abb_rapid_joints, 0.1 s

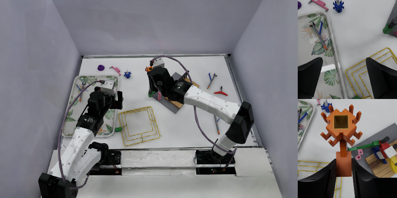R joints 53 94 85 -25 29 17, 336 23 257, 81 29 -50, 34 -94 1, 26. L joints -16 42 34 -14 -2 0, 280 234 202, 89 -22 -39, -24 -97 0, 82. Camera -173 54 959, 50 0 -87, -1 -100 0
T_ROB_R: MoveAbsJ [53.2,94.2,85.1,-24.8,29.0,17.4], vmax, fine, tool0;
T_ROB_R: g_MoveTo 26.0;
T_ROB_L: MoveAbsJ [-15.6,41.8,33.6,-14.1,-1.6,0.0], vmax, fine, tool0;
T_ROB_L: g_MoveTo 81.8;

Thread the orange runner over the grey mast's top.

T_ROB_R: MoveAbsJ [53.3,94.4,84.9,-24.8,28.7,17.4], vmax, fine, tool0;
T_ROB_R: g_MoveTo 0.0;
T_ROB_L: MoveAbsJ [-16.0,42.1,33.6,-14.1,-1.8,0.0], vmax, fine, tool0;
T_ROB_L: g_MoveTo 83.0;
